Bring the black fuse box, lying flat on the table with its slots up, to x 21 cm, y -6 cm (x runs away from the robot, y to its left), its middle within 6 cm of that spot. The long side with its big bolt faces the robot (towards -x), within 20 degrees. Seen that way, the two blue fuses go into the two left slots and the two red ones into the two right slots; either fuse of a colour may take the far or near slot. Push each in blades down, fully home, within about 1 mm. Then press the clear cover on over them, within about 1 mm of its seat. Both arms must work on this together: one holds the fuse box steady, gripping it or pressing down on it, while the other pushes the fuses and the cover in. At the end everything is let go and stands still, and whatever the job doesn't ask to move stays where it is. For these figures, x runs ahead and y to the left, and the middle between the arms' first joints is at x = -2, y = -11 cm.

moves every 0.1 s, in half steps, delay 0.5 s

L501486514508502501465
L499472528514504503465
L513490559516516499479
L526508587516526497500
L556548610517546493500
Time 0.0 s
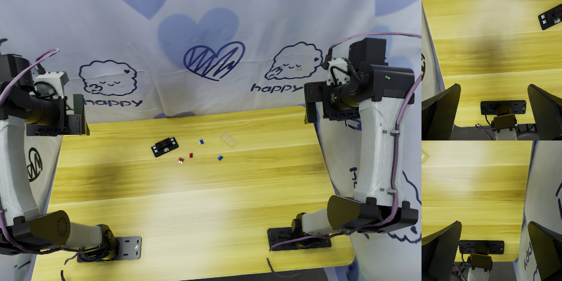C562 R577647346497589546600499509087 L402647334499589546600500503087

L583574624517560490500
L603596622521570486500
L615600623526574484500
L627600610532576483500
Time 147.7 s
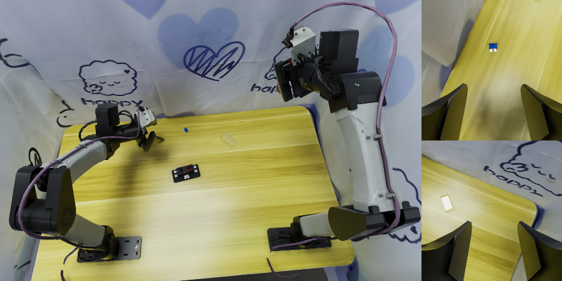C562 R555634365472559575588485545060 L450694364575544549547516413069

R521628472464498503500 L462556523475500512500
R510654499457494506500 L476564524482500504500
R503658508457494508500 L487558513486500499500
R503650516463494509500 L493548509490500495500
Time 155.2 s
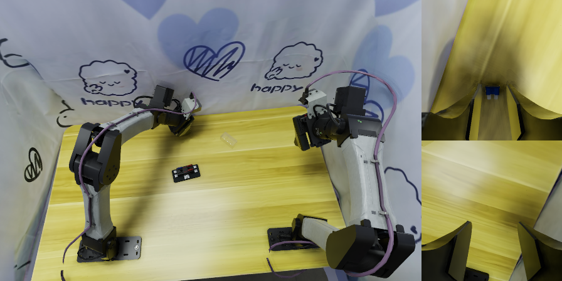C562 R573673344477582553592500540060 L474716378560574532546501411032

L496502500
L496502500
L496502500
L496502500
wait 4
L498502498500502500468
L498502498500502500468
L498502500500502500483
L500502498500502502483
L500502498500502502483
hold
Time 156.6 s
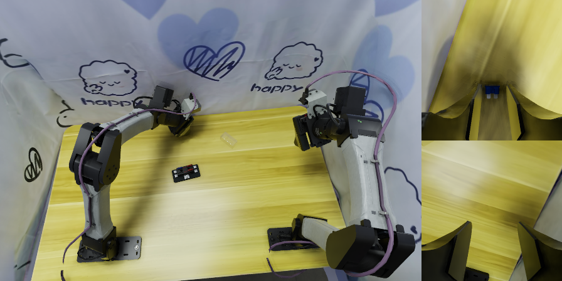C562 R573673344477582553592500540060 L474716378559574532547500412025

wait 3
L503470510506500499490
L508440521510500497490
L508428521510500497490
L508418519511498495490
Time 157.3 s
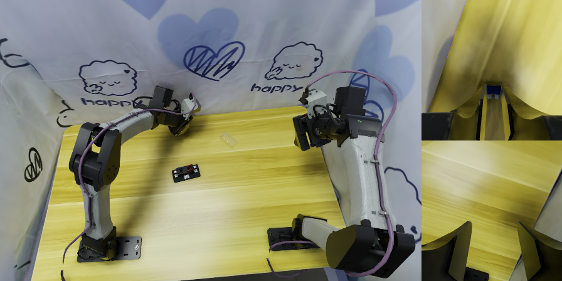C562 R573673344477582553592500540060 L474716378560574532546500411018

L510434505508498497490
L509450487504496496490
L526452458506492497490
L545450430507488495490
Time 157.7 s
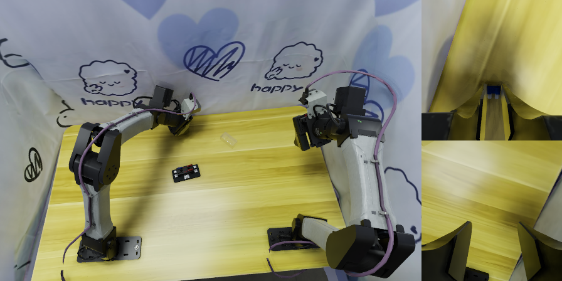C562 R573673344477582553592500540060 L474716378559574531546501411018

L558444413509484493490
L568446410511482489490
L553456443513482487490
L537466473511482487490
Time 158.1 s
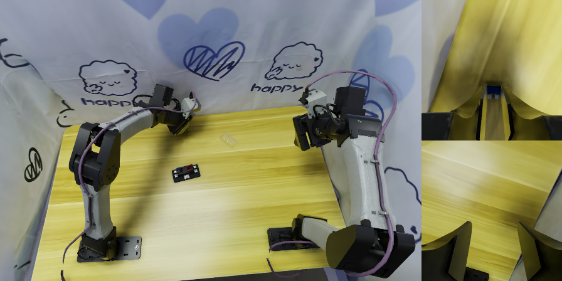C562 R573673344477582553592500540060 L473716377558576530547500412018

L526476504511484489490
L519488508509488491490
L515492507507492493490
L516494503505494494490
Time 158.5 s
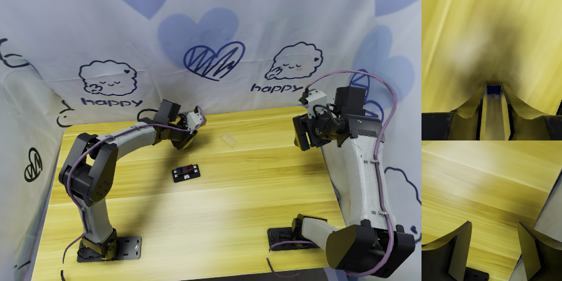C562 R573673344477582553592500540060 L478716360555578531550499413018

L514494499505496494490
L514496497502496496490
L512496497
L512496495
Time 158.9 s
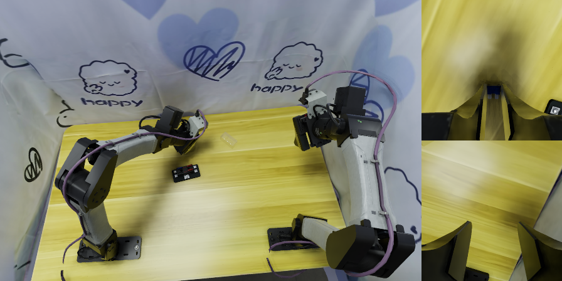C562 R573673344477582553592500540060 L480716358555576535554500416018

L512496495
L512496495
L511496495
L511496495
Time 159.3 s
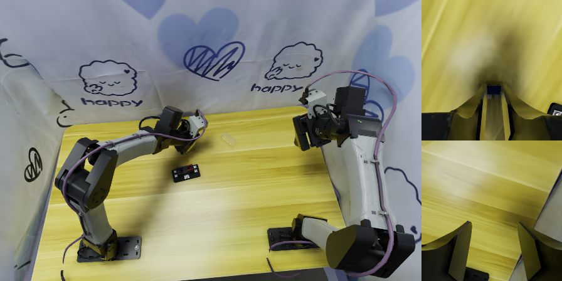C562 R573673344477582553592500540060 L480716359555575537555501417018

L507496495
L504496496
L502496496
L502496496
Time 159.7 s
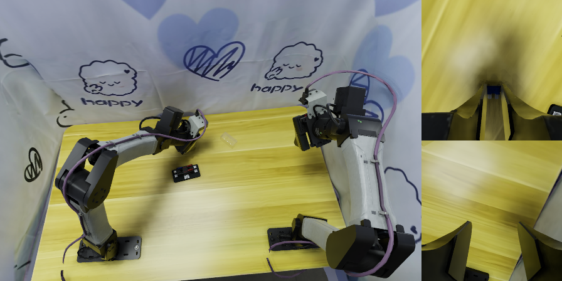C562 R573673344477582553592500540060 L481716359555574538556501417018

L502496496
L502496496
L500496498
L500496498
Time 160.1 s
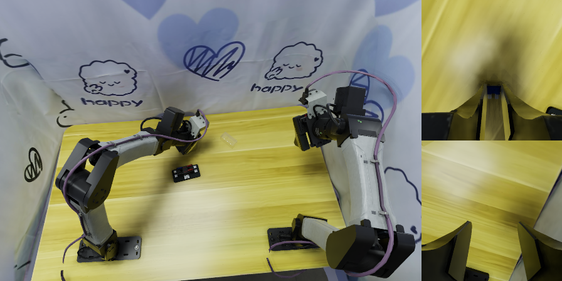C562 R573673344477582553592500540060 L482716359555574538557501418018

L500496498
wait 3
R503464510512500497471 L502492500502502498523
R504426518525500494471 L504486504502502498523
R497396528530502497482 L509460513509502495519
R493376537532506501500 L514434523513502493500
R464390537515514515500 L519400532519502490500
R441412535497522530500 L526368545525502486500
R406464538468532543500 L533340561534500481500
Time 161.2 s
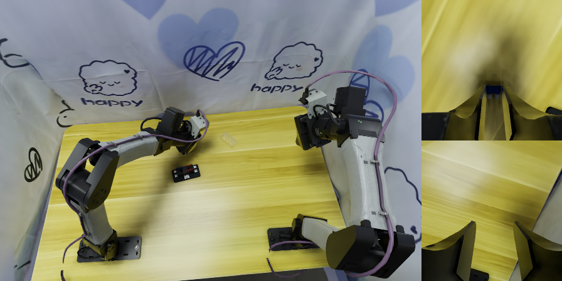C562 R573672344477581554592499540040 L482716359555574538557501418029

R390508540445544553500 L534332565538500479500
R374542543433552554500 L518376542528502482500
R368554542429560550500 L504422520517502486500
R358556541432566542500 L490458503512506481500
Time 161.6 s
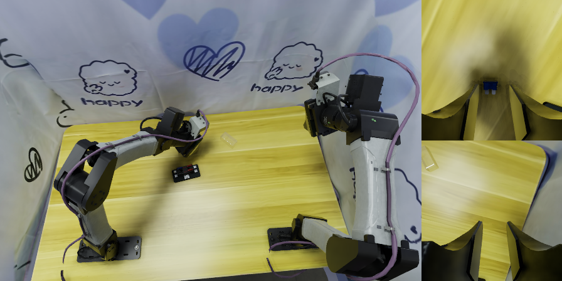C562 R571654349478571567593494536031 L482714358555575538556500417039

R354556541432570536500 L480476496510510475500
R348568532433574526500 L473478489517514463500
R345580522434576518500 L470464499528518452500
R345596506435578510500 L474444494541522446500
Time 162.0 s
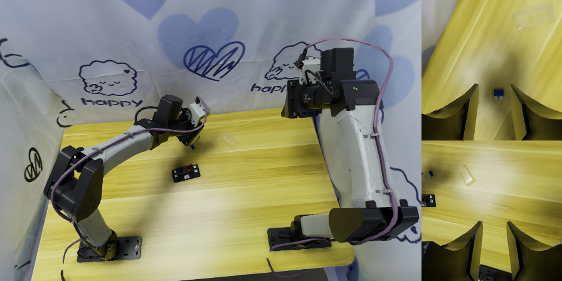C562 R553654356470580552595523520031 L485698363559566545556506418039

R346604496438578502500 L479426490549526442500
R348616488442580495500 L482402478561530443500
R351624484445580487500 L481386468567534446500
R367638488453572482500 L478380454573536450500
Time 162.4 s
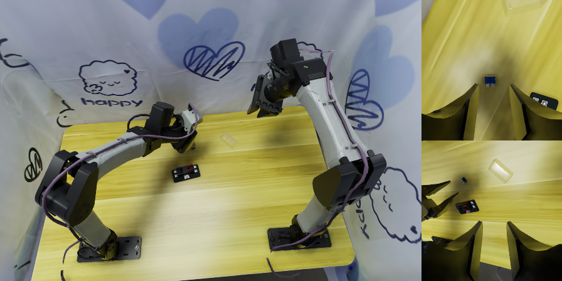C562 R529664361468589533591539482031 L479703356565565540554497416039

R382646495460566478500 L475382443576538457500
R419638507470550479500 L478428438561534467500
R444624517480536482500 L482472438546530476500
R477604512484524482500 L490514453526524484500
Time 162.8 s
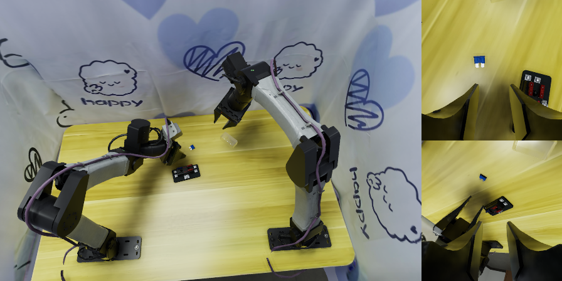C562 R504680360474596513578529445031 L472705347580546539547492412039

R492590503486514483500 L493540469511516489500
R498564496489508487500 L495540488507510495500
R499544494493504489500 L494528497506506497500
R499530492495502491500 L497500512514504495500
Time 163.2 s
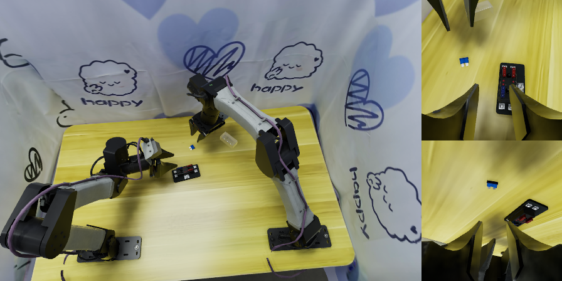C562 R485701359483599500562511422031 L467699334591522535536502407039

R499528494495502493500 L496488518518502496500
R499528492495502493500 L496482520518502496500
R499528492495500493500 L496480518516502495500
R499526492495500493500 L494482518514502495500
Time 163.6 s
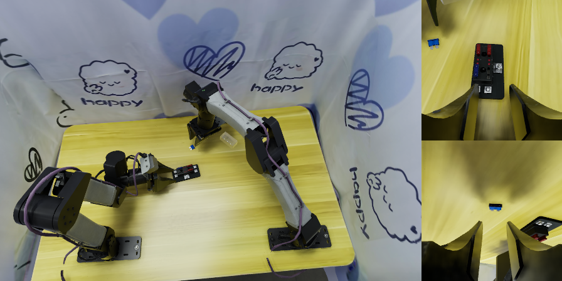C562 R483711360488599496557504418031 L466710325594521527529494404039

R499520492497500494500 L494484518514502497500
R501508494 L497486516512502497500
R502498496 L501488512510502499500
R504496498 L501490512508500499500
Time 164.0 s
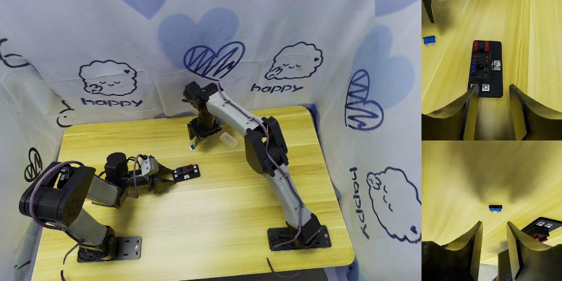C562 R483711361488599496556503417031 L466711325594520526528495404039

R504498498 L499494512
L499496510
L499498508
L500498504
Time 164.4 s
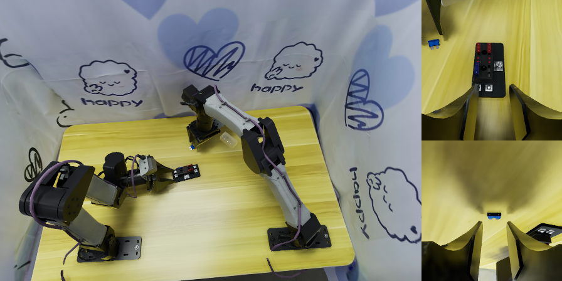C562 R483714360491599495556501417031 L465710325595518527527498404039

hold
hold
hold
R500508502 L500500500498500500531
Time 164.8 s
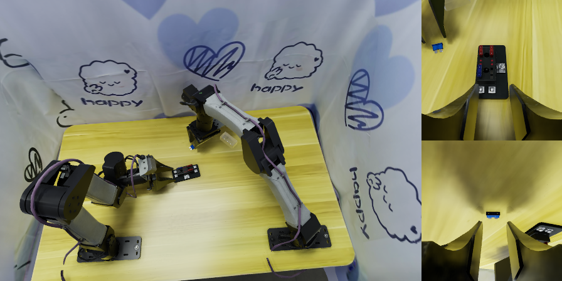C562 R483714360491599494556500417031 L465709326595517527527501404039

R500518504 L500500500498500500531
R502522504 L506512503498500500519
R502528504 L510524503
R502532504 L510534503
R500534504 L508530505
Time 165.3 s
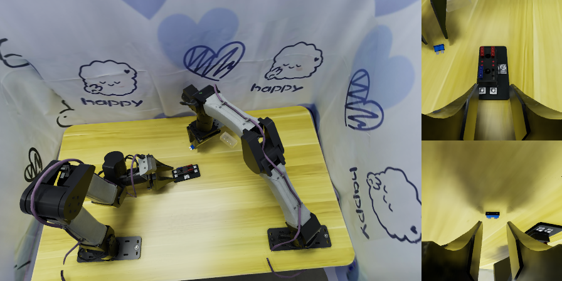C562 R483714359491599494556500417031 L465709327595517527527501404045

R499530506 L509520507
R499526506 L509512507506500501500
R499524506 L508510503
R500524504 L506510499
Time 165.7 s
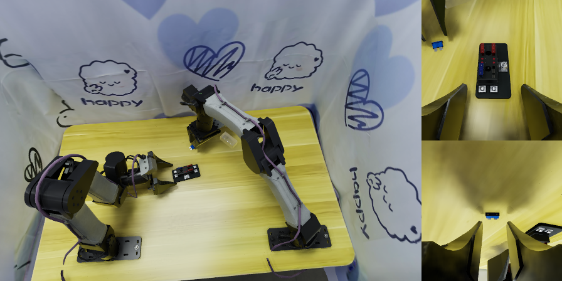C562 R483715359492599494556500417031 L465712327595518527527499404070

R502524504 L504510496
R502520502 L504510496
R500512502 L504510496
R498502504 L504510496
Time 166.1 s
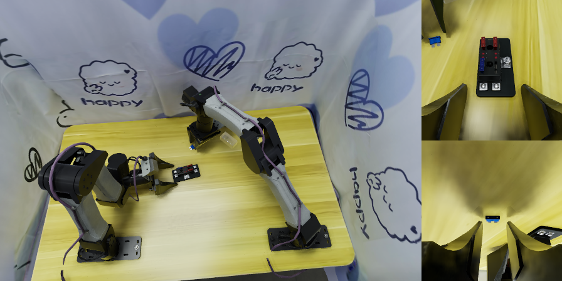C562 R483716359491599494556500417031 L466715328595516527527501404070

L502510498
R498502504 L500510498
L498510498
L498510498
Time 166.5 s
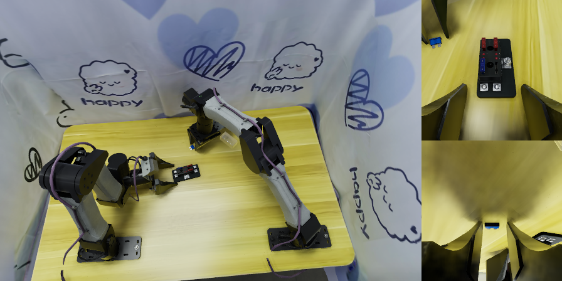C562 R483718359492599494556499417031 L466715328595516526526501404070

L498510498
L498510498
L498510498
R498500504 L498510498
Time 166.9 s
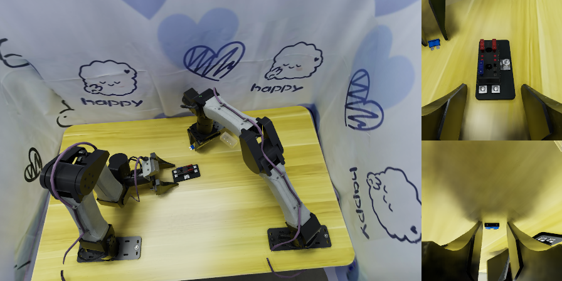C562 R483719359492599494556499417031 L466715328595516526526502403070

L498510498
R500498504 L498510498496496502460
R504494502 L498510498496496502460
R504494502 L496508500496496502460
R504496502 L494508501496496502460
R502498502 L494508501496496502460
R502500502 L494508501496496502460
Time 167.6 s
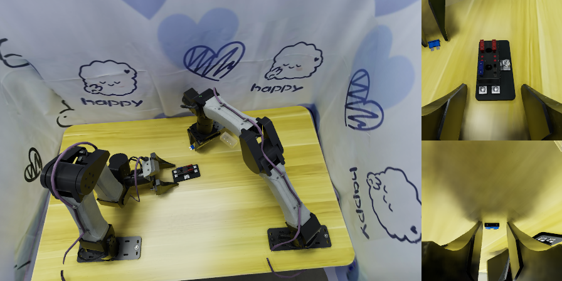C562 R483719359492599494556499417031 L467715328595516526526502403063

L494508501496496502490
L494508499496496502490
L494508501496496502490
L494508501496496502490
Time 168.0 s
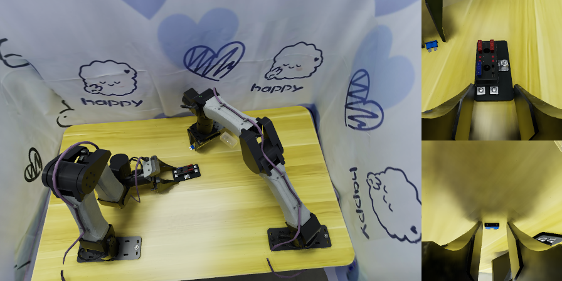C562 R483719359492599494556499417031 L467715328596515525525502403050

L494508501496496502490
L494508501496496502490
L494508501496496502490
L492508501496496502490
L494508499496496502490
L494508499496496502490
L494508501496496502490
L492508501496496502490
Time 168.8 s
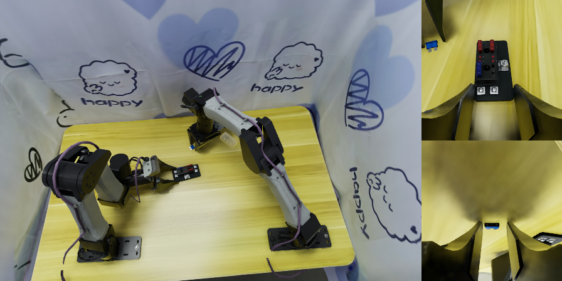C562 R483719359492599494556500417031 L467715328596515525525502403050

L494508501496496502490
R506496503 L494508499496496502490
R508494503 L494508499496496502490
R508494503 L494508499496496502490
R508494503 L492508501496496502490
R508498503 L492508501496496502490
R508500503 L492508499496496502490
R508500503 L494508499496496502490
R508500503 L494508499496496502490
R508500503 L494508501496496502490
R508500503 L492508499496496502490
R508500503 L492508501496496502490
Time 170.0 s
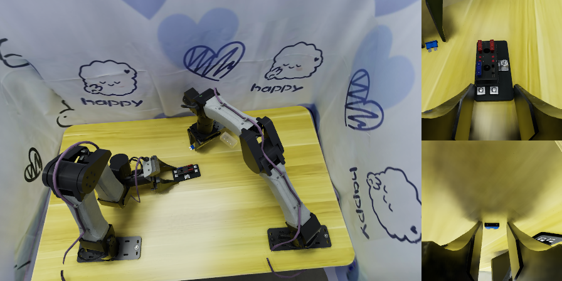C562 R483719359491599493556500417031 L467715328596515525525502403050

R508500503 L494508499496496502490
R508500503 L494508499496496502490
R508500503 L494508499496496502490
R508500503 L492508499496496502490
R508500503 L492508499496496502490
R508500503 L492508499496496504490
R508500503 L494508499496496504490
R508500503 L494508501
R510506505502498498469 L494508501
R510512505502498498469 L492508501
R509510507502500496483 L492508501
R509510507502500496483 L494508501
R509508507503500494483 L494508501
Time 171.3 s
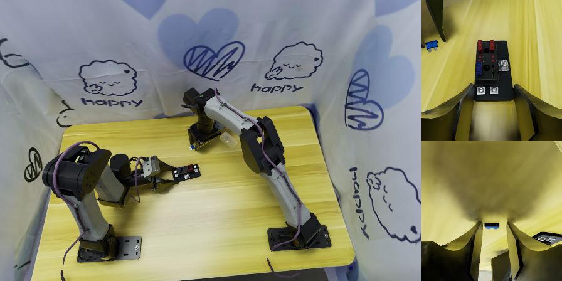C562 R483719359490599493556500417031 L467715328596515525525502403050

R509506507 L494508501
R509506507 L494508501
R509506509 L492508501
R509506509 L494508501
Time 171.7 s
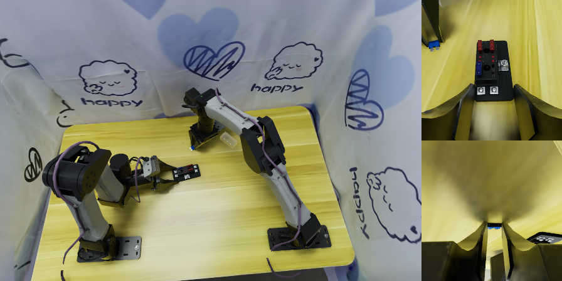C562 R483719359489599492557500418018 L467715328596515525525502403050

R509506509 L494508501
R507506509 L494508501
R507506509 L492508501
R507506509 L492508501
R507506509 L494508501
R507506507 L494508501
R505506507 L494508501
R506506505 L494508501
R506506505 L494508501
R504506502 L492508501
R504506500 L492508501
R502506500 L494508501
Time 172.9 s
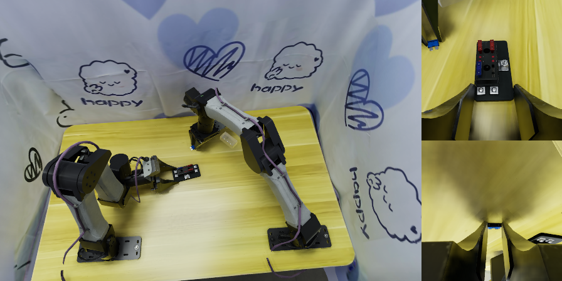C562 R483718360490599494557501418018 L467715328596515525525502403050

R502506500 L494508501
R502506498 L492508501
R502506496 L494508501
R502506496 L494508501
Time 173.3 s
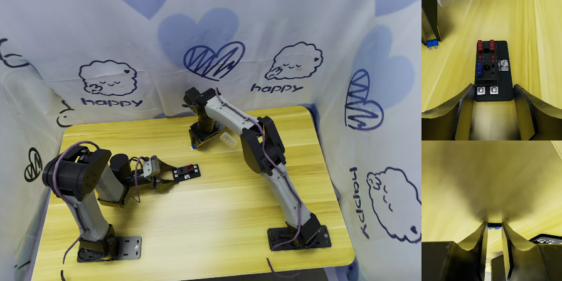C562 R484718360490599495557501418018 L467715328596515525525502403050

R502506496 L494508501
R495476506504500502490 L492508501
R489446513507500507490 L494508501
R498424502507500507490 L494508501
R508404481503500508490 L492508501
R512374455501498512490 L492508501
R516342439503498516490 L494508501
R518320431506496521490 L494508501
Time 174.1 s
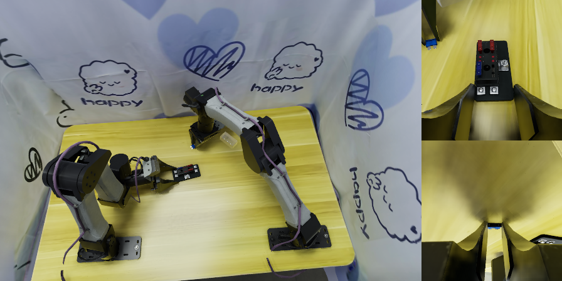C562 R484718361491600496557502418018 L467715328596515525525502403050

R519316429510496523490 L494508501
R508350432514486519490 L494508501
R498388436519478514490 L492508501
R473428445535456507490 L492508501
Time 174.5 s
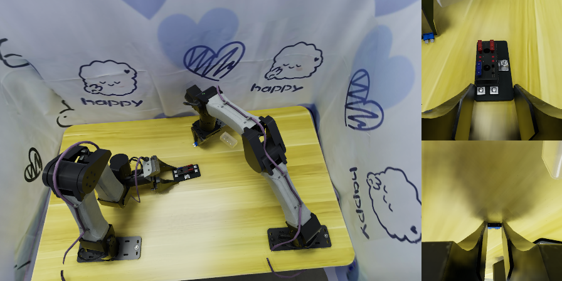C562 R487716362495600499557502418018 L467715328596515525525502403050

R446448455554438505490 L494508501
R417442464574422505490 L494508501
R404428477590416506490 L494508501
R403406487598420509490 L494508501
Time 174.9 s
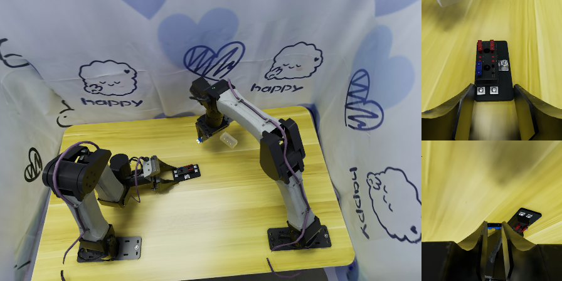C562 R492699358492599506557510418018 L467715328596515525525502403050

R404392493602424509490 L492508501
R413372490603434511490 L492508501
R419358481603440513490 L494508501
R437340466601450515490 L494508501
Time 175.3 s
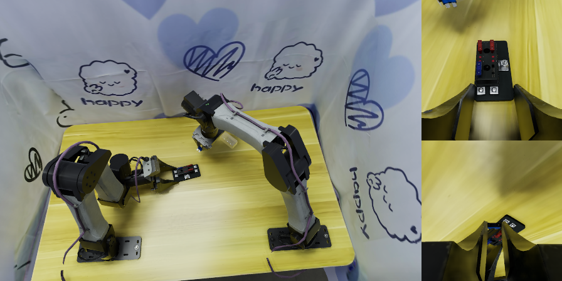C562 R490703350497597524578517440018 L467715328596515525525502403050

R448324459599458517490 L492508501
R469318449595468521490 L492508501
R487318441588476522490 L494508501
R501346440576486521490 L494508501
